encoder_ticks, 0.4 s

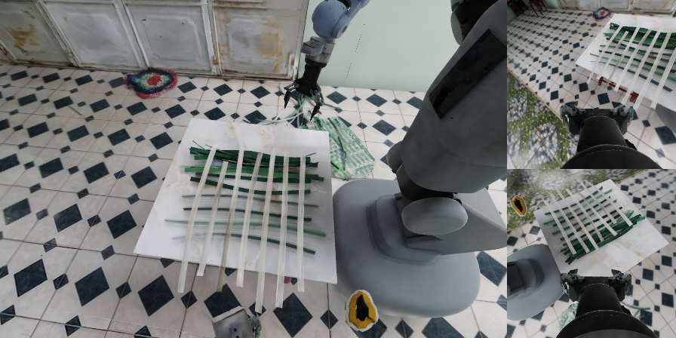R joints 86 39 -142 121 86 -25 -13, 378 -223 146, 17 28 -94, 85 -52 0, 103. L joints -50 -13 96 -85 -43 20 45, 532 434 152, 39 -28 -87, -82 -53 -20, 103. Camera 448 457 722, 7 -59 -80, -99 -13 0
3024,2494,433,3428,3032,1765,1897,103,1474,1905,3137,1080,1557,2274,2564,103

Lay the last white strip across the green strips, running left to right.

3072,2487,374,3419,3041,1780,1886,103,1474,1905,3137,1080,1557,2274,2564,103
